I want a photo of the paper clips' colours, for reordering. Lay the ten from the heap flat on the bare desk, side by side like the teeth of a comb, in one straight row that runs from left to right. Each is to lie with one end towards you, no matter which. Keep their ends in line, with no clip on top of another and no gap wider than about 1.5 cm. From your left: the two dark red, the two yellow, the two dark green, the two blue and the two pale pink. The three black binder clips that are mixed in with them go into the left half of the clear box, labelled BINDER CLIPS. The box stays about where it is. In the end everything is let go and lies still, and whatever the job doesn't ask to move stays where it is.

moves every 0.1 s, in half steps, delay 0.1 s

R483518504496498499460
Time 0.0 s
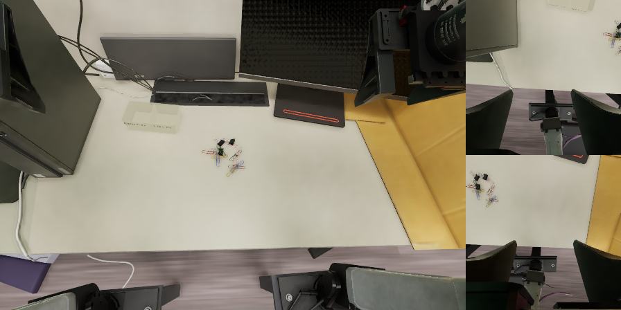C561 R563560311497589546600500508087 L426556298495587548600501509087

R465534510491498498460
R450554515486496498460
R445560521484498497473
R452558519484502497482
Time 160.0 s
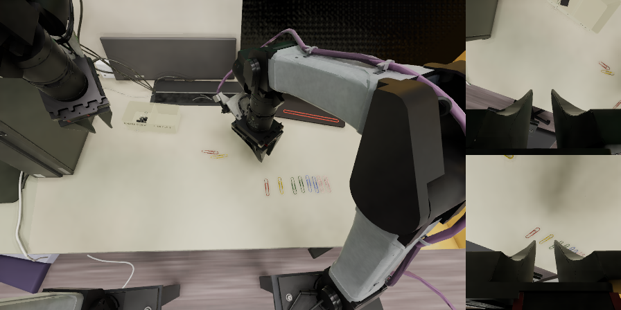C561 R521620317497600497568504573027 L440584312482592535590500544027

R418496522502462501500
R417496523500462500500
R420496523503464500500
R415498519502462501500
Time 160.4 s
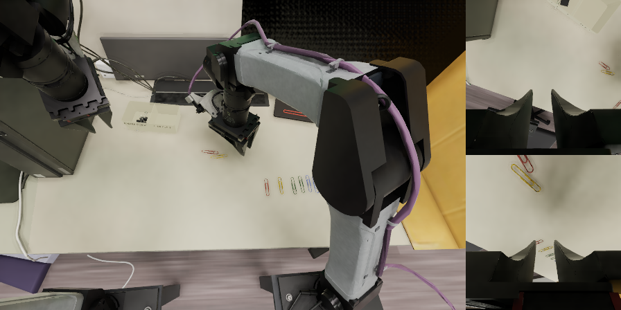C561 R509620321497600497553504585027 L440584312482592535590500544027

R413496518502460501500
R418498519502462501500
R416508518503460500500
R415516519504458498500
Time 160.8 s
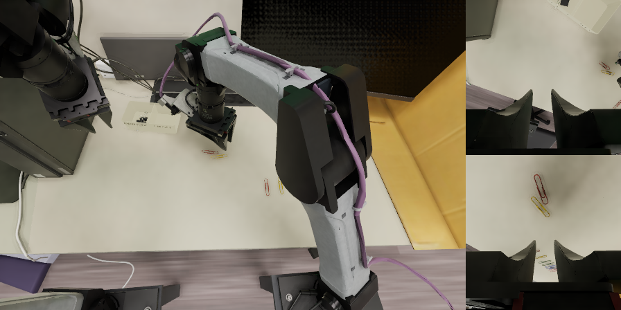C561 R497620325498600496537504593027 L440584312482592535590500544027

R423518516505462497500
R445534508504466495500
R466544505505472494500
R479546503505476494500
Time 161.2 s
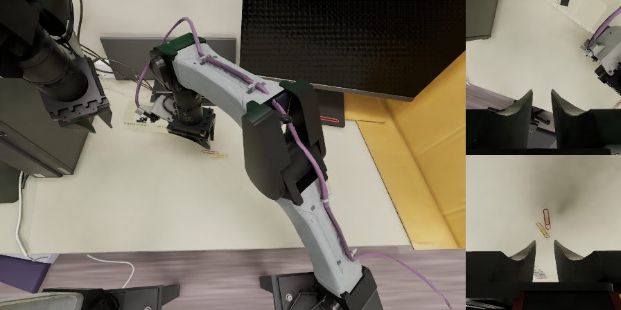C561 R487625327499600496520504598027 L440584312482592535590500544027

R482544503505480494500
R491544492501486493500
R495544490501490493500
R498540490498494493500
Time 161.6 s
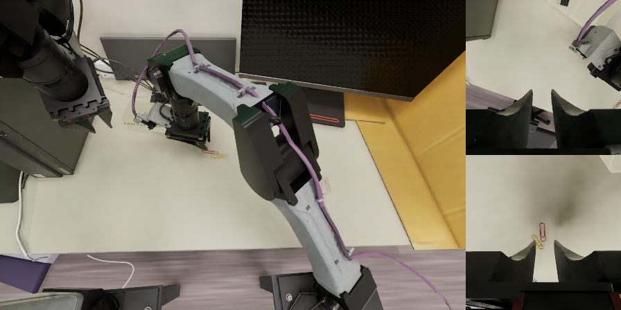C561 R485630328498600499514501599027 L440584312482592535590500544027

R498534490498494493500
R495530490500496494500
R495532490500496494500
R496532489500496494500
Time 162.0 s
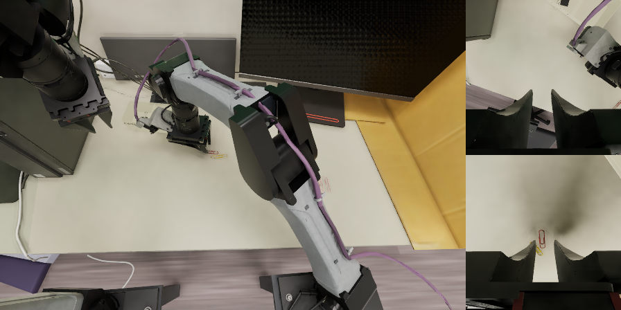C561 R485633328499600499514501599027 L440584312482592535590500544027

R496528489500496494500
R498522487500496494500
R496516489500496494500
R496514489500496494500
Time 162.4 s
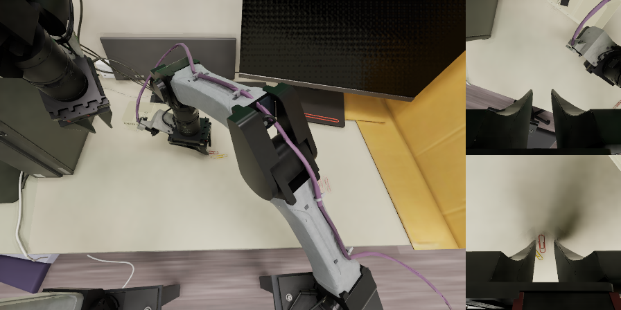C561 R486635328499600499514502599027 L440584312482592535590500544027

R495512490500496494500
R495512490500496494500
R495512490500496494500
R495512490500496494500
R495512490500496494500
R495510490
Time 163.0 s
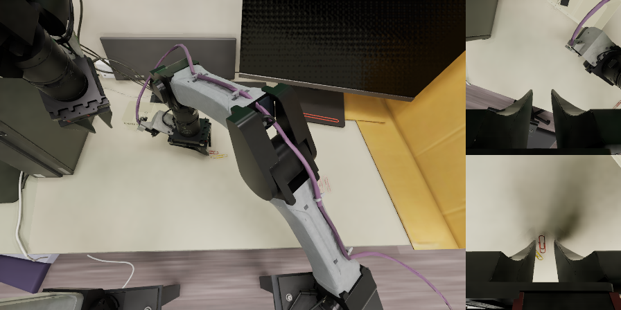C561 R486635328501600500513500599027 L440584312482592535590500544027

R497510492
R497510492
R497510492
R497510492
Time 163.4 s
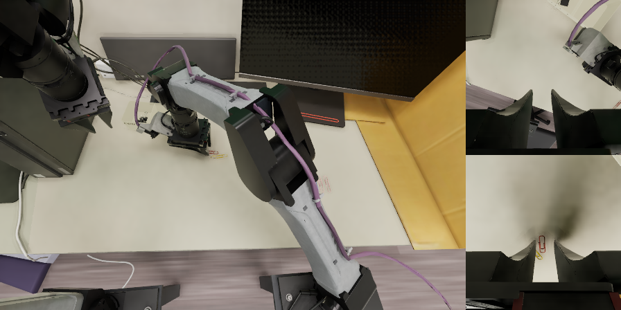C561 R486635328502600501512499599027 L440584312482592535590500544027

R497510492
R497510492
R498510493
R497510495497500500478
R497510492497500500478
R498510496497500500489
R500510497
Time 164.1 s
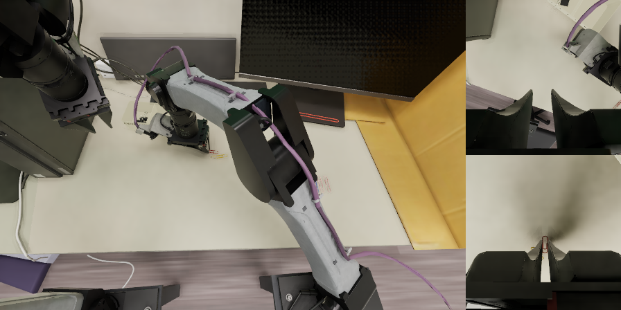C561 R485635328502600500511499599008 L440584312482592535590500544027

R498510496
R498508496
R496488502498500499500
R492466506
R491440508504512498500
R490414512510524501500
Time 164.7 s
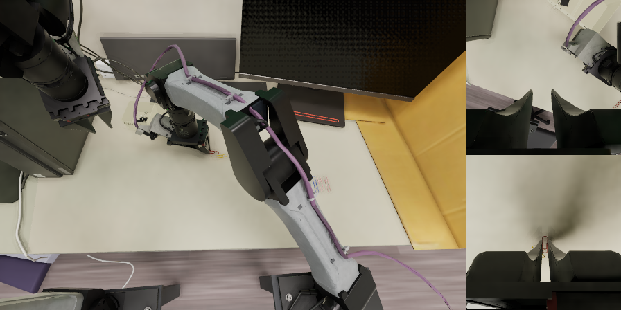C561 R486633327506600496511503599008 L440584312482592535590500544027

R508412507513538503500
R527426499515548505500
R554442486510554503500
R564436484513558506500
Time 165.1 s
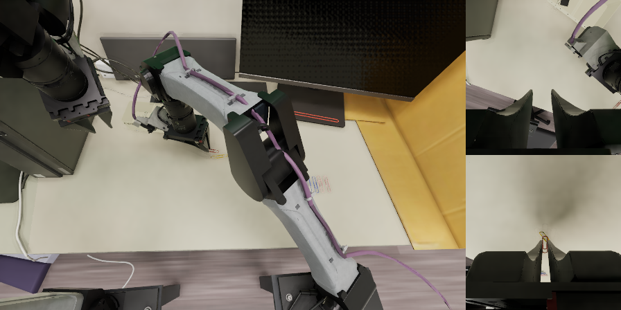C561 R488629323509599494527503596008 L440584312482592535590500544027

R573434489518562507500
R576440488518562507500
R577450484516562506500
R575456483513562506500
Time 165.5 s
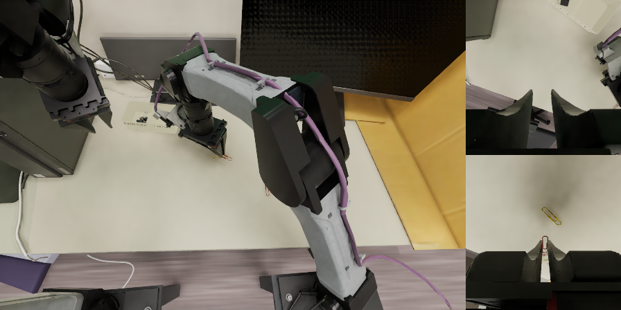C561 R499625318507600496551500586008 L440584312482592535590500544027

R575458483513562506500
R574460484515562505500
R574460482515560505500
R572462480515560505500
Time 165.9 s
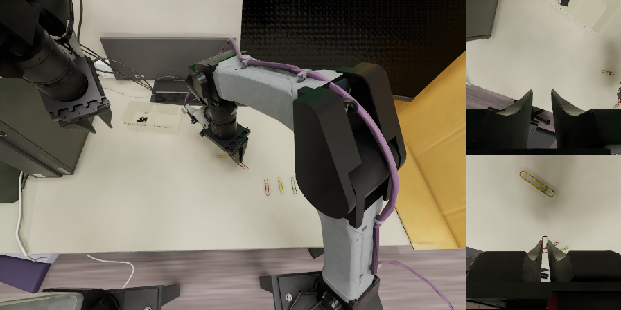C561 R511624313507600495572499569008 L440584312482592535590500544027

R574464482515560505500
R572466483515560505500
R572472483516560503500
R571476482516560503500
